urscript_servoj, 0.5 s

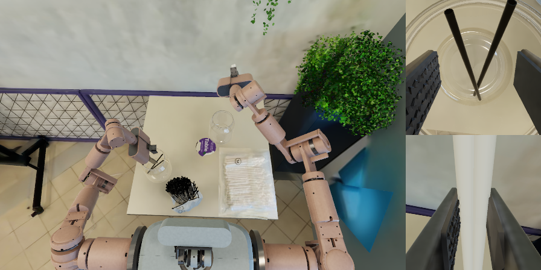R joints 1 94 41 -58 16 84 29, 747 -140 475, 88 -7 -47, 5 -97 25, 17. L joints -136 -77 126 -107 -59 116 19, 445 247 187, 0 -33 -95, -99 -13 4, 49. Camera -4 -17 1239, 49 2 -87, 3 -100 0
servoj([0.0174, 1.6384, 0.7203, -1.0053, 0.2853, 1.4671, 0.5072]) # right
rq_move(203) # right
servoj([-2.3810, -1.3491, 2.2071, -1.8716, -1.0379, 2.0195, 0.3361]) # left
rq_move(104) # left

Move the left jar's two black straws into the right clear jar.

servoj([0.0206, 1.6425, 0.7232, -1.0023, 0.2852, 1.4675, 0.5092]) # right
rq_move(211) # right
servoj([-2.3293, -1.3579, 2.2352, -1.8647, -0.9845, 1.9752, 0.3596]) # left
rq_move(110) # left
